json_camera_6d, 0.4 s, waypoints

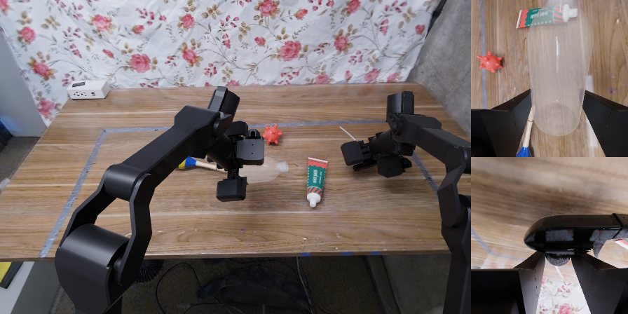R 386 -15 806, 3 18 98, -97 23 -2, 28. L 23 34 674, 42 39 82, -5 91 -40, 54. Camera 637, -2 -69 -73
{"right": {"position": [0.386, -0.015, 0.806], "rotation": [0.232, 0.955, -0.184, -0.972, 0.233, -0.018], "gripper": 0.028}, "left": {"position": [0.023, 0.034, 0.674], "rotation": [0.904, -0.131, -0.406, -0.050, 0.913, -0.405], "gripper": 0.054}}

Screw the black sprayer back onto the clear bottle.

{"right": {"position": [0.351, -0.040, 0.752], "rotation": [0.562, 0.826, -0.040, -0.827, 0.562, -0.018], "gripper": 0.000}, "left": {"position": [0.023, 0.034, 0.674], "rotation": [0.904, -0.131, -0.406, -0.050, 0.913, -0.405], "gripper": 0.044}}
